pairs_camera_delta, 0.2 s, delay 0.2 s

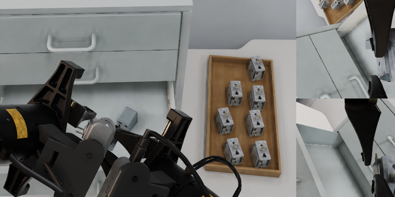R -45 54 554, -66 -45 60, 44 -88 -18, 25. L -84 34 563, 40 -1 92, -44 87 20, 32. Camera 765, 1 -60 -80

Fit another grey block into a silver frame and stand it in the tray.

R: position x=+0 y=+0 z=+0 rotation rx=+0.1 ry=+0.0 rz=-0.1 grip=-25 | L: position x=-14 y=-9 z=-5 rotation rx=-0.4 ry=-0.2 rz=-0.2 grip=+1
